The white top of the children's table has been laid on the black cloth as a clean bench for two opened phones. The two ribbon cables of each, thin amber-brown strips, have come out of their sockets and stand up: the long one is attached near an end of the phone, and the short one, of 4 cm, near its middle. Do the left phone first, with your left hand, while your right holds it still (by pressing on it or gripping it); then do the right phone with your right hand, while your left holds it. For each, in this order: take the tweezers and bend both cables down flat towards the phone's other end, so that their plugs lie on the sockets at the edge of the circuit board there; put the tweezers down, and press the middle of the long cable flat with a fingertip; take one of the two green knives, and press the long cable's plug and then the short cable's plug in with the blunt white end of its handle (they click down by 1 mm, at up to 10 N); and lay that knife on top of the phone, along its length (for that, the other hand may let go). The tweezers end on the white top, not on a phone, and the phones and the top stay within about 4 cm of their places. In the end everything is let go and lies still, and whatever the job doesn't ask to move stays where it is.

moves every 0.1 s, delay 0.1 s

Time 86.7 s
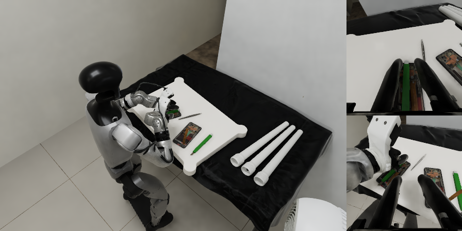C547 R493719454538559571588500453031e490713388 L505733483578552535541500409023e426717464

R506505503500503499500 L491501499500510500500
R511508504500505499500 L488501497500513499500
R513511505499507500500 L486500497500516499500
R513511505499507500500 L487500494499518498500
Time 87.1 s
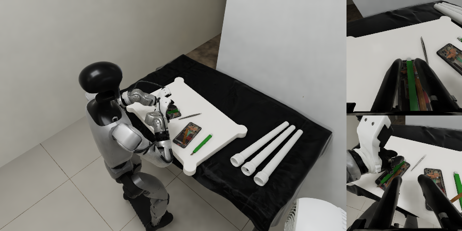C547 R494720456540558571587500451031e490713388 L502733484581552527531501405023e422715468

R513511506499508500500 L486500495499518498500
R514511506500509500500 L486500495499518498500
R514510507500510500500 L486500497500517498500
R514510507500510500500 L487500499500515498500
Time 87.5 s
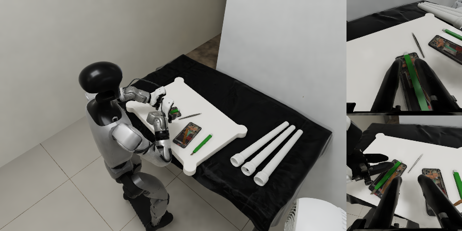C547 R499724458547558566581500442031e488714390 L497733482587550505506499400023e413711473

R513509507499509500500 L488502501500511499500
R514508507499509499500 L490501501500509499500
R514506508500509499500 L492502502501507500500
R514506508500510499500 L493502503501506500500
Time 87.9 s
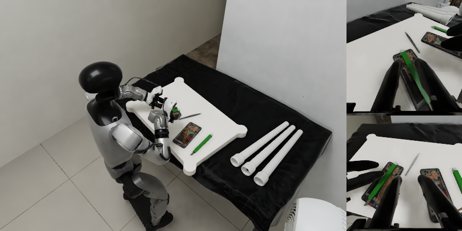C547 R503727461554559561575500434031e487715393 L494733481587548493493498400023e409708475

R514505509500510499500 L493502503501504500500
R514505509499510499500 L493502503501503500500
R514506508499510499500 L493502504501503501500
R514505508499510499500 L494502504501503501500
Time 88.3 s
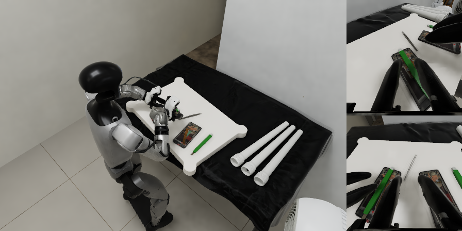C547 R506728464559558556569500427031e486714397 L493733480587547488488498401023e408707475

R514505508500510499500 L493503504501503501500
R514504509500510499500 L494502504501503500500
R514504508500510499500 L493502505501503500500
R514504509500509499500 L493502504501503501500
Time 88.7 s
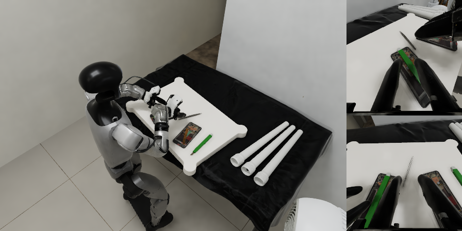C547 R511730467565558548560500420031e485714401 L492733480587547484483498402023e407706476

R510502505500506499500 L494502504
R510502505500506499500 L495502504501502501500
R510501505500506499500 L495503504
R509501506500506499500 L495503505501501501500
